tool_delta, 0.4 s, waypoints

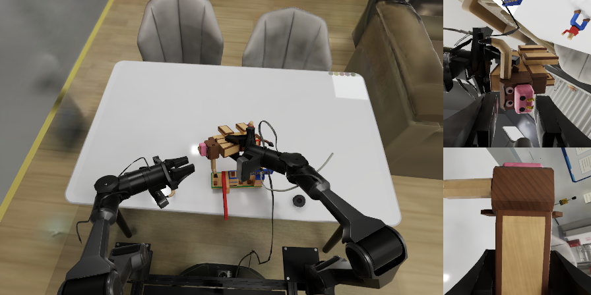R 27 704 420, -79 33 52, 1 -84 54, 31. L -98 695 351, 87 20 45, -49 44 75, 29. Camera 960, 0 86 51, 100 0 0

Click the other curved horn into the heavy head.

R500500500500500500469 L482537477469481491506
